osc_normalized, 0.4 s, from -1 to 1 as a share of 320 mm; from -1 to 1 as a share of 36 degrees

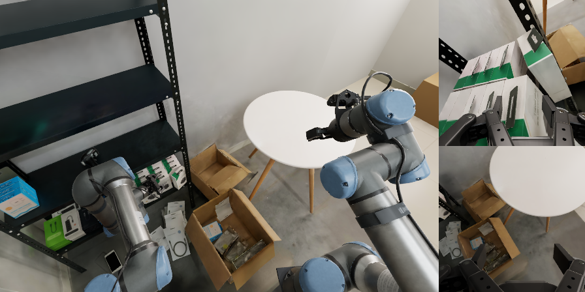R 376 -397 1207, 52 -1 -86, -2 -100 0, 88. L 694 312 531, 75 -45 -49, -66 -54 -53, 55. Camera -114 -15 1759, 66 -4 -75, -7 -100 -1

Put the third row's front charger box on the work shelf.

[0.000, 0.000, 0.000, 0.000, 0.000, 0.000, -1.00, -0.005, 0.000, -0.013, 0.000, 0.000, 0.000, -0.25]
